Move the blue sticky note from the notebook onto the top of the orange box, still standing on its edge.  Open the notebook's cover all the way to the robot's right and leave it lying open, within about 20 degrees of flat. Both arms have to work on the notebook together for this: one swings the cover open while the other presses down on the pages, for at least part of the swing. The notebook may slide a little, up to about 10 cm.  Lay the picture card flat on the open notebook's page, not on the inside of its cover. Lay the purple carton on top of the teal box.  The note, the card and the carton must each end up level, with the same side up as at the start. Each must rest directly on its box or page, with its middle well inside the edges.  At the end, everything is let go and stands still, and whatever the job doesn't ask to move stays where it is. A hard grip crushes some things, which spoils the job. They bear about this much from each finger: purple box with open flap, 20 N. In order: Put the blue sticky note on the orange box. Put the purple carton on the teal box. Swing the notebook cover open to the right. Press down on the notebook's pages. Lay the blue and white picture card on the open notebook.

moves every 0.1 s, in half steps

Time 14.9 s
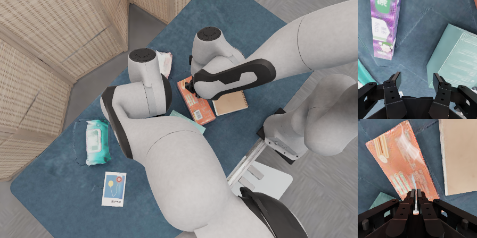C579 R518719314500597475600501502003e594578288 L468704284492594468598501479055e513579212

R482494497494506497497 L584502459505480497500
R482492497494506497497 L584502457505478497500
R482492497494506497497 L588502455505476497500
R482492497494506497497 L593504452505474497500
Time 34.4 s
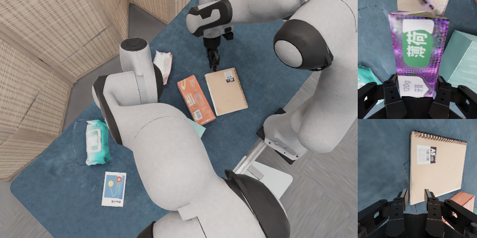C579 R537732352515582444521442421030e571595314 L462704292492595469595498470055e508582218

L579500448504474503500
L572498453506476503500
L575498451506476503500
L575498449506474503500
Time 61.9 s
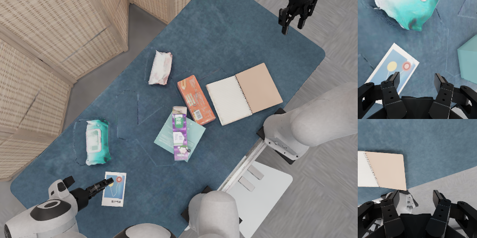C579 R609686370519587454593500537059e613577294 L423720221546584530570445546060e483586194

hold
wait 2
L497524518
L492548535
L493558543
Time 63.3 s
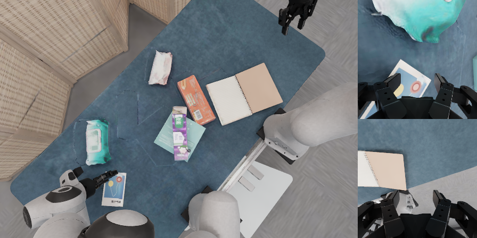C579 R609686370519587453593500537059e613577294 L422737228546584529570446546060e471595197

L522506463
L535504447
L545504432
L554500426
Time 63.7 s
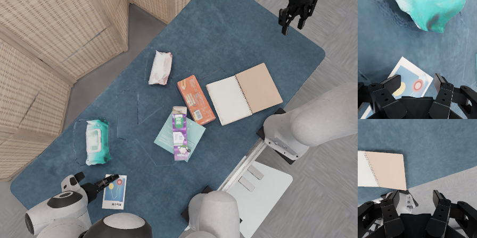C579 R609686370519587453593500537059e613577294 L424739222546583530570445546060e471595195

L558494426
L560488429
L560482431
L562482429
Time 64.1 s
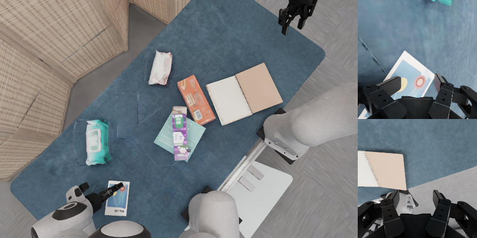C579 R609686370519587453593500537059e613577294 L428740214546583532569444546060e473593193

L564482427
L565484425
L565484425
L565484425494504501500
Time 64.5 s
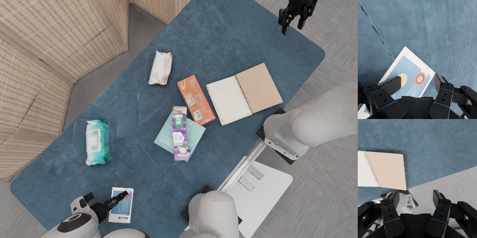C579 R609686370519587453593500537059e613577294 L434740206545583533569444546060e475591190

L567486424494504501500
L567486424494506501500
L567486424494506501500
L565484425496506501500
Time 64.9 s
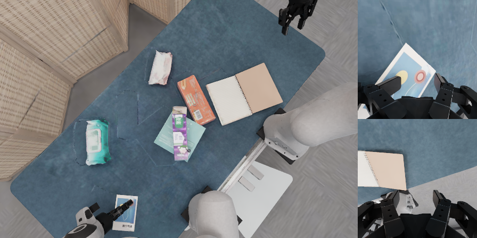C579 R609686370519587453593500537059e613577294 L439740197545583533568444547060e478590187

L564484427496506501500
L564484427496506501500
L566484428494506501500
L566486430494504501500
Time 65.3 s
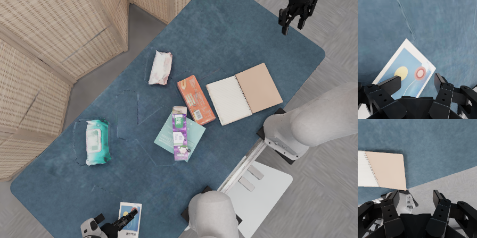C579 R609686370519587453593500537059e613577294 L445740186545583533569444547060e480588184

L566486430496504501500
L566486432496506501500
L566486432496506501500
L566486432496506501500
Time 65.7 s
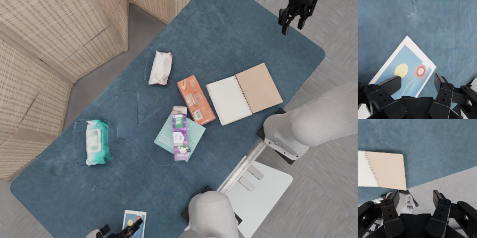C579 R609686370519587453593500537059e613577294 L451740177545583533569444547060e482587181

L565484434496506501500
L563484433496506501500
L563486435496504501500
L563486437496504501500
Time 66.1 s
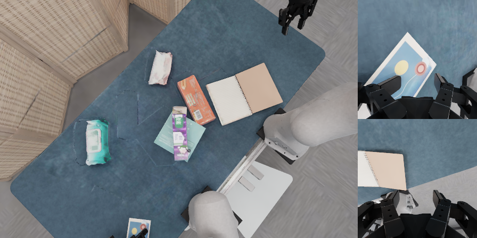C579 R609686370519587453593500537059e613577294 L457740167545583533569444547060e484587179

L565486437496506501500
L565486437496506501500
L551458460496506501500
L538428480
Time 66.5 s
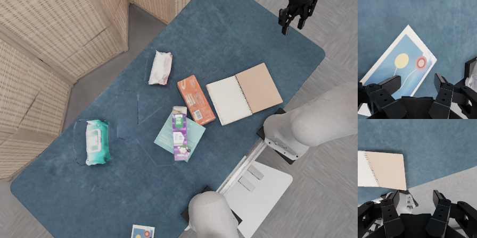C579 R609686370519587453593500537059e613577294 L462739159545583532569445547060e486586177

L515422523
L499424557
L498440562
L494454576
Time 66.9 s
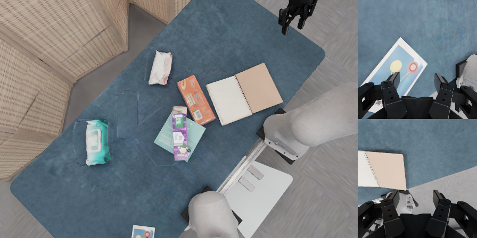C579 R609686370519587454593500537059e613577294 L459731163544584531570446546060e493582179

L493464580
L493470580
L500474563
L502474553
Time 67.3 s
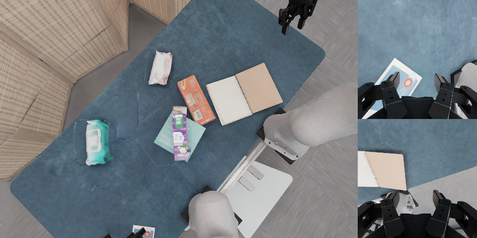C579 R609686370519587454593500537059e613577294 L455729173546584529571446545060e494581182

L505474545
L503472543
L504472541
L504474537
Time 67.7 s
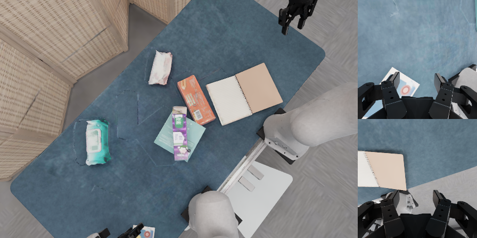C579 R609686370519587454593500537059e613577294 L453728178545584530571446545060e495581184

L505474533
L505474529
L506474527
L504474527
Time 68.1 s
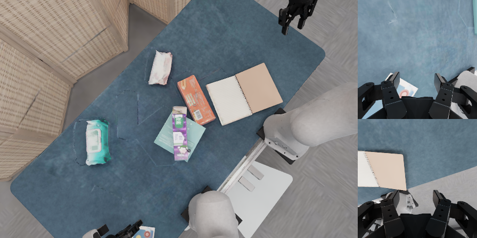C579 R609686370519587454593500537059e613577294 L452727180545584530571446545060e495581184

L504476525
L507478519
L508478515
L510478512
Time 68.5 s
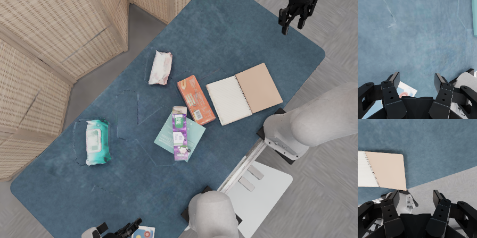C579 R609686370519587454593500537059e613577294 L452727182545584530571446545060e496581185

L511478510
L511480510
L511480510
L511480510
L511480510
L511480510
L509480509
L509486506
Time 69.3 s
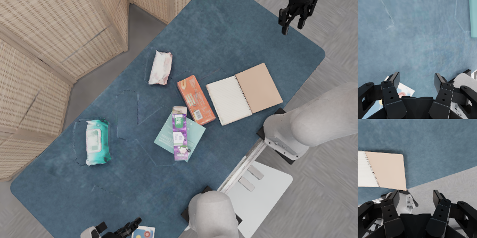C579 R609686370519587454593500537059e613577294 L452725183546584530570446546060e497580185

L510492502
L512498500
L512502498
L514504498
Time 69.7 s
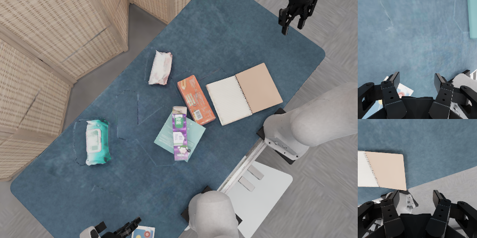C579 R609686370519587454593500537059e613577294 L452724184545584530570446546060e498580185

L511502498
L509502497
L507502497
L507502497
L507502497
L507502497
L505500497
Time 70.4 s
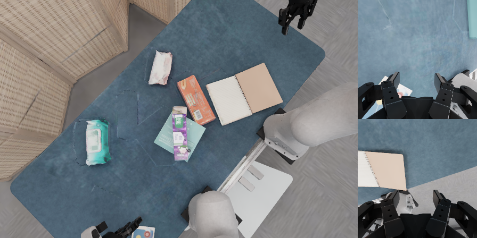C579 R609686370519587454593500537059e613577294 L453724184546584530570445546060e498580185

L503500496
hold
hold
hold
